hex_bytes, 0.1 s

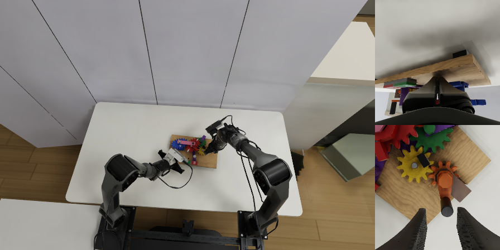R 151 979 420, -9 99 13, 81 0 59, 30. L -35 1060 398, 50 66 56, -74 -1 67, 0. Camera 1091, 1 87 49, 100 -1 0

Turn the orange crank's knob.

7FD7FD804800800800B2C8028097F87F78057FBFFF
